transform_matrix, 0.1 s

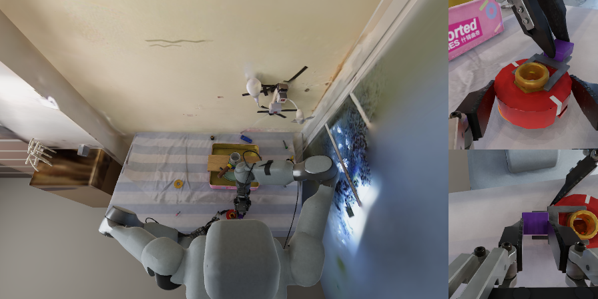R 226 -48 50, -52 5 -86, 12 99 -2, 26. L 228 -1 27, 52 -78 -34, -83 -55 0, 68. Camera 36 25 1293, 43 1 -90, 0 -100 -1
right matrix: -0.848 0.121 -0.516 0.226 0.113 0.993 0.046 -0.048 0.518 -0.019 -0.855 0.050; gripper: 0.026
left matrix: 0.193 -0.832 0.520 0.228 -0.285 -0.555 -0.782 -0.001 0.939 0.002 -0.344 0.027; gripper: 0.068

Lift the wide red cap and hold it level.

right matrix: -0.849 0.123 -0.514 0.227 0.115 0.992 0.048 -0.043 0.516 -0.019 -0.856 0.050; gripper: 0.011
left matrix: 0.192 -0.833 0.519 0.227 -0.286 -0.553 -0.783 -0.001 0.939 0.002 -0.344 0.027; gripper: 0.053
